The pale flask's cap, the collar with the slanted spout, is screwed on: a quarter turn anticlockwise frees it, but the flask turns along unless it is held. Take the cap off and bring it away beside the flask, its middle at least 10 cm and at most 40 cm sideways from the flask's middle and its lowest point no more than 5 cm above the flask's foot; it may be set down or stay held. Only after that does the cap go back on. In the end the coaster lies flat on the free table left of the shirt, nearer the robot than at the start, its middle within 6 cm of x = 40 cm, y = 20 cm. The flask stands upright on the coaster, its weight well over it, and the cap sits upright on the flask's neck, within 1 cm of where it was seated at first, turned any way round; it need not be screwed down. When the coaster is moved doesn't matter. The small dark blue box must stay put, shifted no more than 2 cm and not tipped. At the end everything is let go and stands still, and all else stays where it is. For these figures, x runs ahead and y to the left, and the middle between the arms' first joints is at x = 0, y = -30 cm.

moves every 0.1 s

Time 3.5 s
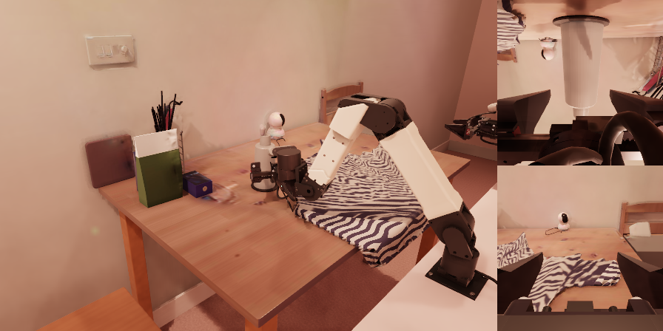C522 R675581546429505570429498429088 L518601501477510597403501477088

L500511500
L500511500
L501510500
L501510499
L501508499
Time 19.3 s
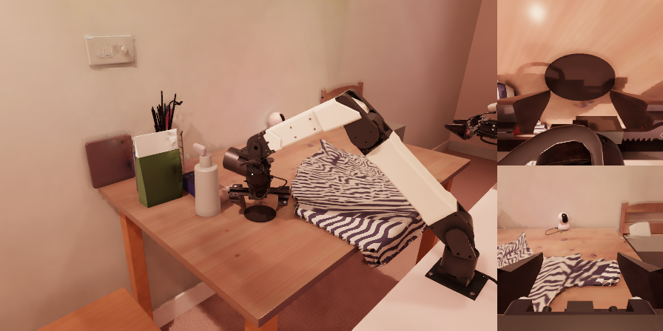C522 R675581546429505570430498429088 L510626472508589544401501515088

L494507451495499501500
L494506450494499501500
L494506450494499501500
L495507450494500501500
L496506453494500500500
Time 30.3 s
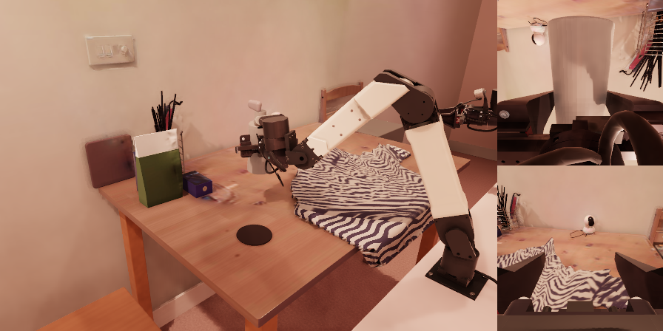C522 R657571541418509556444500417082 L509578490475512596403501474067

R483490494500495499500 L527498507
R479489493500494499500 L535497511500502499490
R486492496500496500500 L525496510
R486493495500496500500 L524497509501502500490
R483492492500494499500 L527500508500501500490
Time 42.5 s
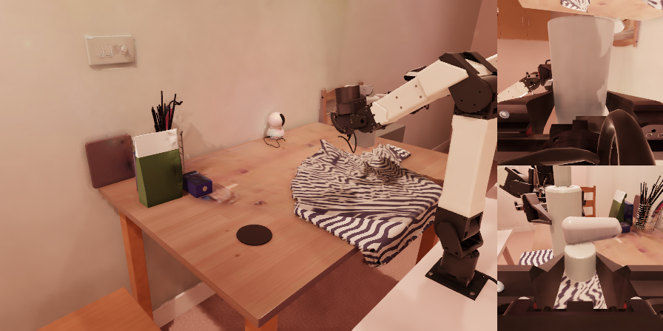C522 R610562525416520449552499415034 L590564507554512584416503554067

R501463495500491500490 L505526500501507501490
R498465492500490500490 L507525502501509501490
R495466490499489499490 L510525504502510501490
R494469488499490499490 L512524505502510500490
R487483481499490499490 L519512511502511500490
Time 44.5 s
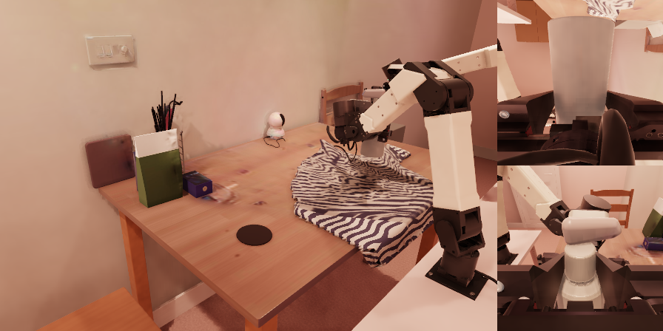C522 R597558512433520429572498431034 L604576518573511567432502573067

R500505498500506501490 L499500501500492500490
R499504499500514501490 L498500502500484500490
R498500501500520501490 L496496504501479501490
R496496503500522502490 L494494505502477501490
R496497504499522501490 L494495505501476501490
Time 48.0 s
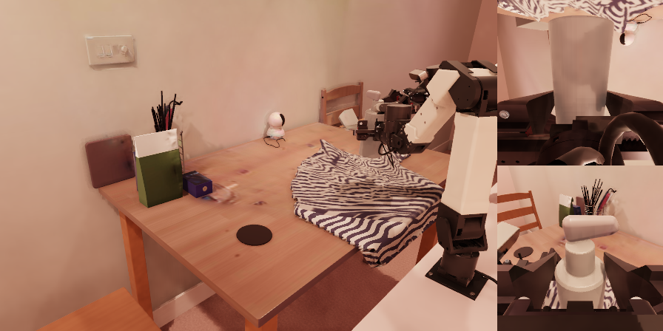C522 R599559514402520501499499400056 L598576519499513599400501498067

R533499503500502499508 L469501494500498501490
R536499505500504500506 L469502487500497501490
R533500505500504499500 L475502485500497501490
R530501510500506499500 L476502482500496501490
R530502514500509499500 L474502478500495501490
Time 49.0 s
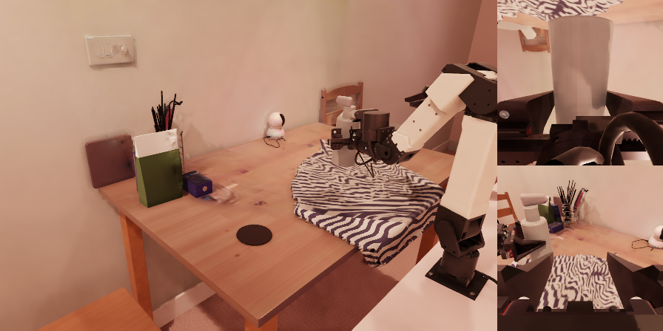C522 R625557521403519518481500402063 L572578502482513597402501481067

R513501508499505500500 L480502483500495501490
R506502504 L482501483500496501490
R502502501 L477501480500496501490
L470502475500494501490
L479502482500496500490
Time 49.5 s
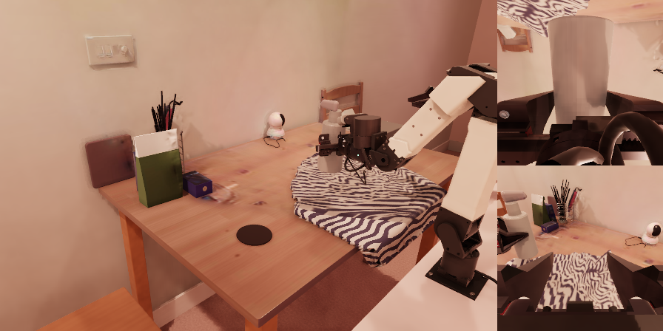C522 R627558523404519521478500402063 L559578493471512595404501471067

L482502483500497500490
L479502480500496500490
L472503475500493500490
L480503483500496501490
L481502483500497501490
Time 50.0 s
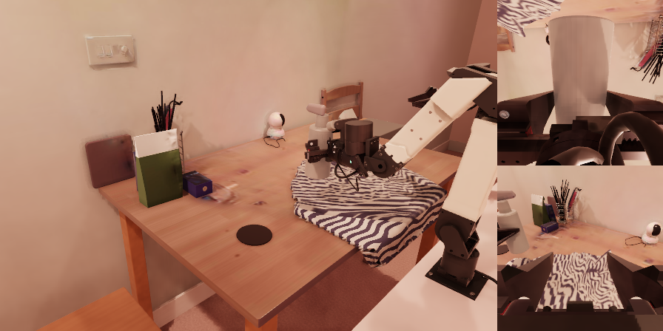C522 R627558523404519521478499402063 L548579484463512592407501463067

L478503480499496500490
L472504475499494500490
L481504483499496500490
L482504484499497500490
L478502481500496500490
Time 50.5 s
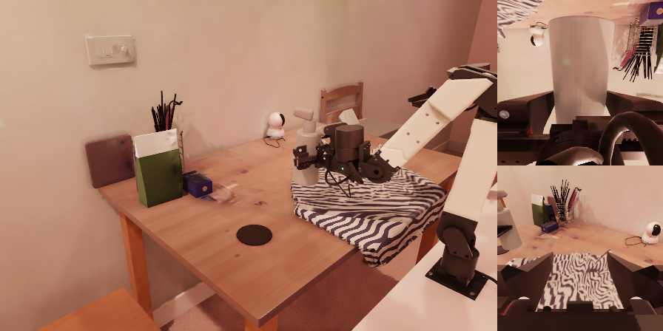C522 R627558523404519521478499402063 L538580474455512589411502455067

L470502476500494501490
L479502483500496501490
L481503484500497501490
L479506482500496500490
L471507476499494500490
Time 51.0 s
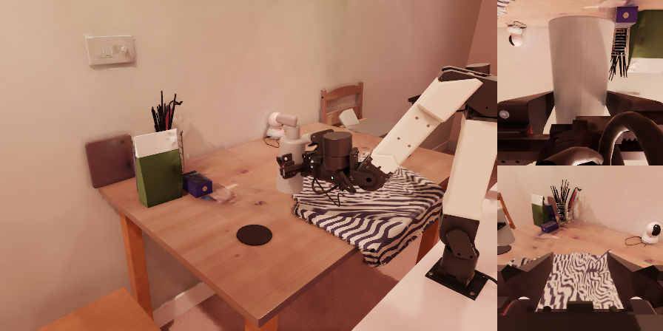C522 R627558523404519521478499402063 L525581464447512584416502446067

L480505483499496500490
L482508485500497500490
L480514483500497500490
L473517477500494500490
L481511484500496501490
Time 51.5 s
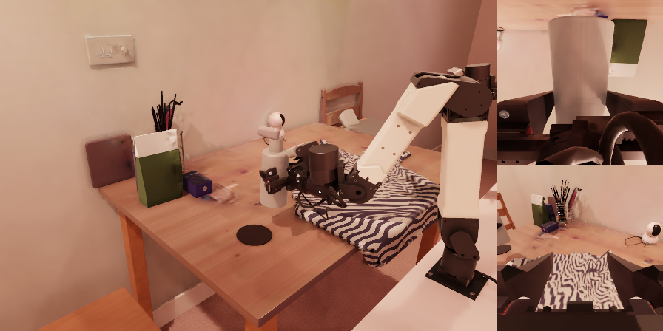C522 R627558523404519521478499402063 L514587455439512578421502438067

L485512487500497501490
L485515488500498501490
L484519486499497500490
L487516488499497500490
L492510493
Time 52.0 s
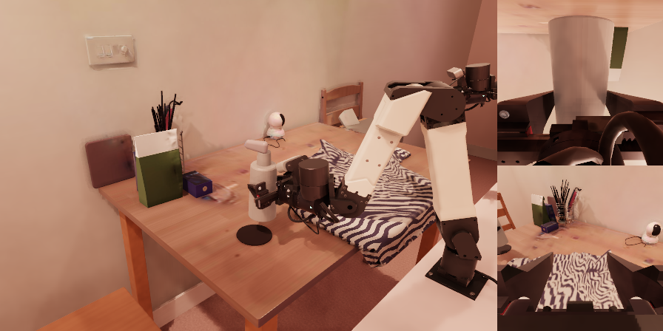C522 R627558523404519521478499402063 L507593449435512575425502434067

L493508494500499500490
L494508495
L495509495
L497508496500500499490
L497508496500499500490
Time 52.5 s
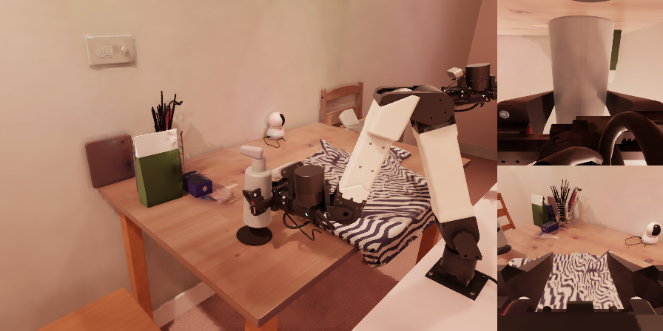C522 R627558523404519521478499402063 L504595447433511574426501433067

L497508496
L496508495
L497506496
L499504499
L501503500
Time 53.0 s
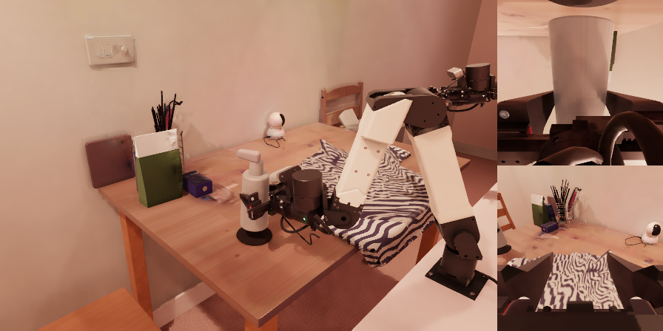C522 R627558523404519521478499402063 L502597445432511573427501432067

L502503501
L502504501
L502504500
L501503500
L501502500
L501502500
L501502500
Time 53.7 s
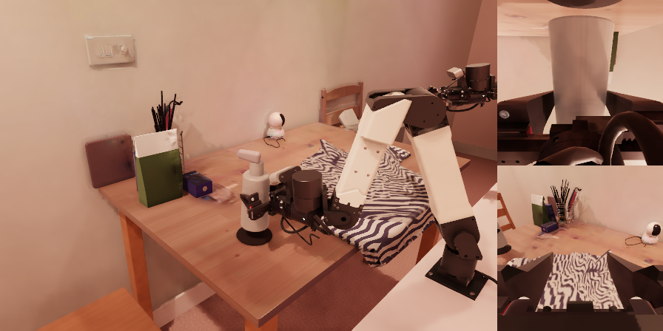C522 R627558523404519521478499402063 L503597446433511573426501432067

hold
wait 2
L500506499
L499510499
L499509498
L499504499
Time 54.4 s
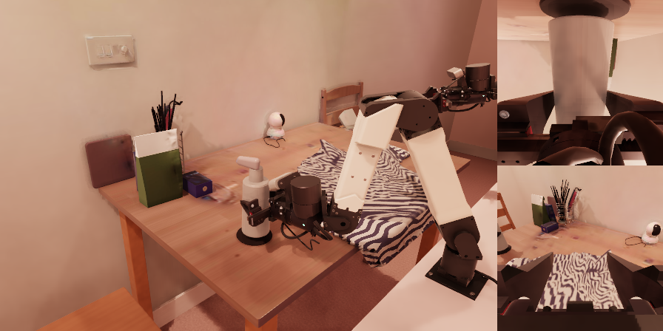C522 R627558523404519521478499402063 L503601445433513573426502432067

L499503499
L500503500
L500503500
L500503500
L500503500
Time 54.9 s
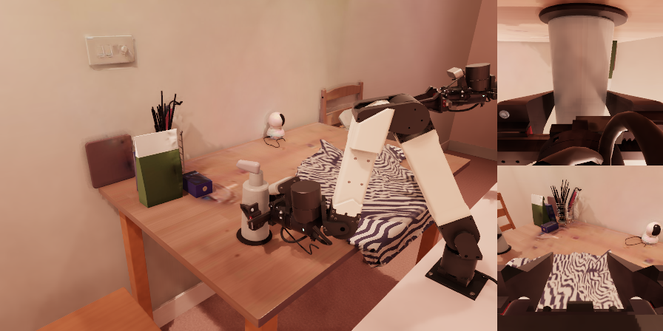C522 R627558523404519521478499402063 L503604445433512573426502432067

L500501500500500501521
L500499500500499500521
L500500500500499500518
L500506500
L501508499499499497500
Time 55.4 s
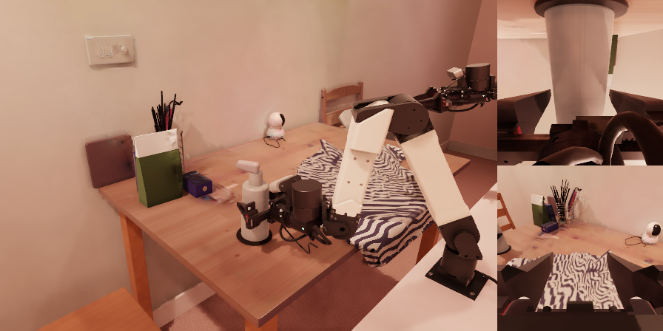C522 R627558523404519521478499402063 L503602445433509573426500433087

L501507499499499497500
L500505499
L500503500
hold
hold
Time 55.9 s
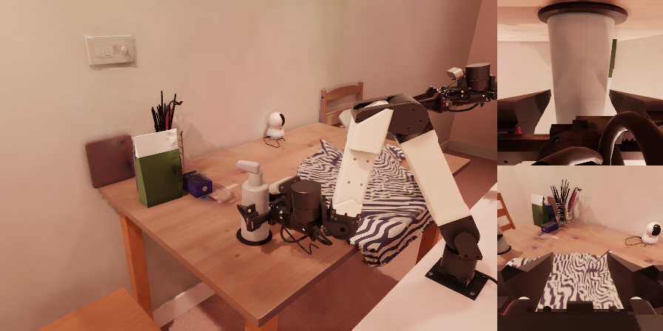C522 R627558523404519521478499402063 L503604445432512573427501432087

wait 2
L507498492
L514496485
L519488478
L522482478
L516485485
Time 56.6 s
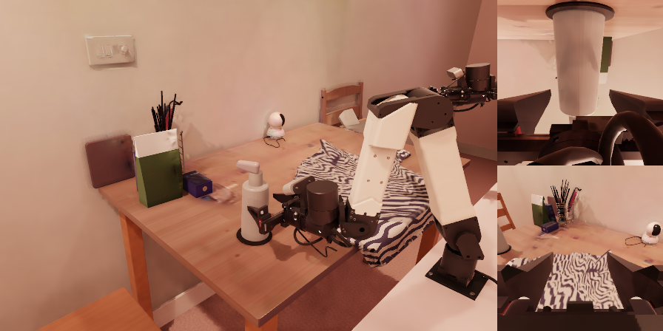C522 R627558523404519521478499402063 L510600437431511572428501431087

L514481487
L516472486
L516470486
L514477489
L509490494
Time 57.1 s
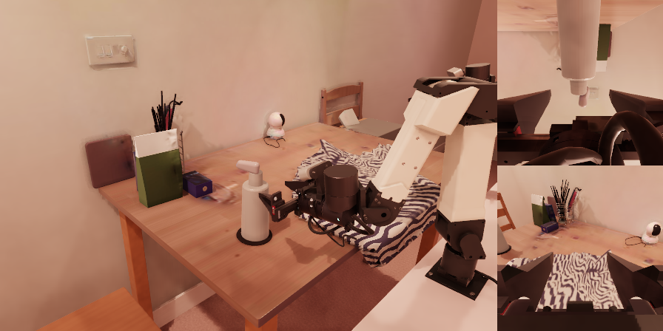C522 R627558523404519521478499402063 L515588431431511572428500431087

L504497498
L502501500
hold
hold
hold
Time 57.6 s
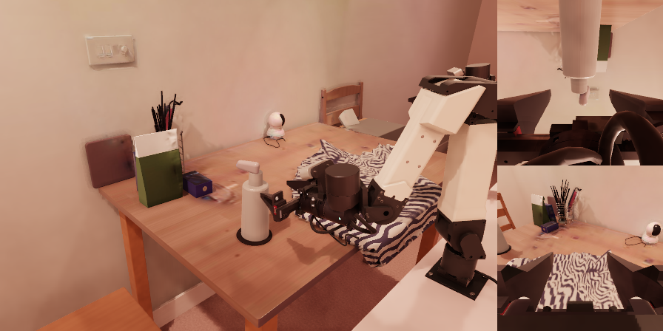C522 R627558523404519521478499402063 L516588430432512572427501431087

hold
hold
hold
hold
hold
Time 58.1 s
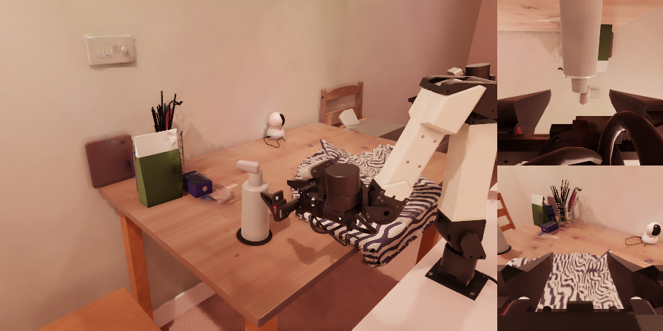C522 R627558523404519521478499402063 L516588430432511573427501432087

hold
hold
hold
hold
hold
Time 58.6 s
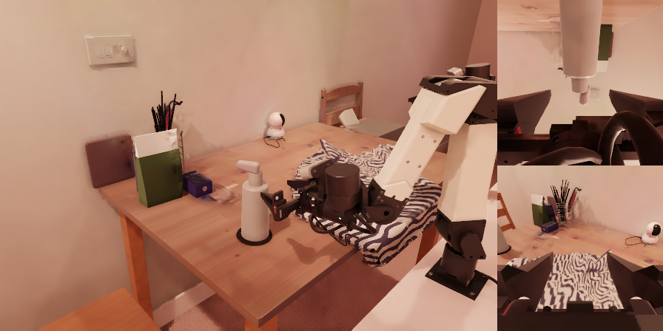C522 R627558523404519521478499402063 L516588430432511573427501432087

hold
hold
hold
hold
hold
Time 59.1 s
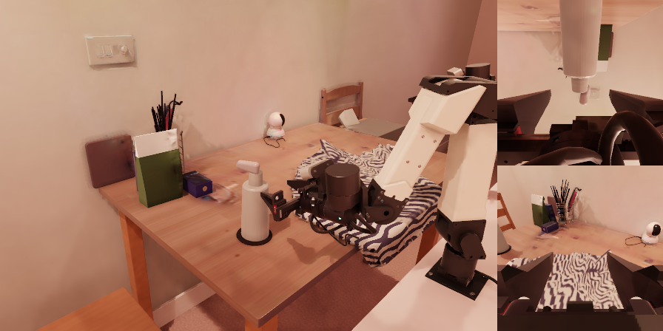C522 R627558523404519521478499402063 L516588430432511573427501432087

done
